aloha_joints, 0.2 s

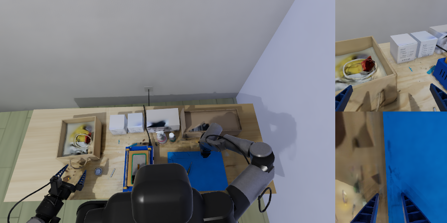R joints -65 -70 85 -99 104 -59 -127, 335 -273 19, 0 0 -100, -100 5 0, 30. L joints 29 14 54 -108 -69 -75 -14, 242 421 196, 91 -34 -25, -34 -94 3, 101. Camera 32 -46 1205, 45 -3 -89, -7 -100 -1
[0.503, 0.250, 0.950, -1.886, -1.209, -1.310, -0.238, 1.00, -1.133, -1.227, 1.486, -1.736, 1.809, -1.025, -2.211, 0.30]

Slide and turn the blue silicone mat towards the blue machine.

[0.503, 0.250, 0.950, -1.886, -1.209, -1.310, -0.238, 1.00, -1.200, -1.314, 1.450, -1.843, 1.748, -1.108, -2.200, 0.30]
